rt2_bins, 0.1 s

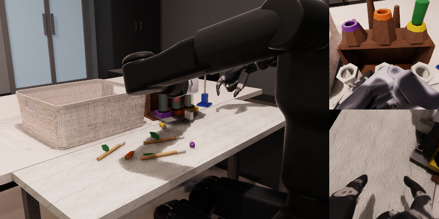R 420 -226 81, -25 63 -74, 93 36 0, 53, tips 6 85 172, 7 157 180, -12 101 122, -23 102 122, -37 101 124. L 535 -75 98, 85 -13 -51, -19 -98 -6, 39, tips 29 104 164, 31 166 168, 30 111 106, 50 114 101, 65 118 97. Camera -250 746 357, 69 -67 -28, -70 -72 0

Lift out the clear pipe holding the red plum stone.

0 128 128 128 128 128 128 95 128 128 128 128 128 128 128 128 128 128 128 128 128 128 128 128 128 128 129 128 128 255 128 130 128 128 124 127 128 128 128 128 128 128 128 128 128
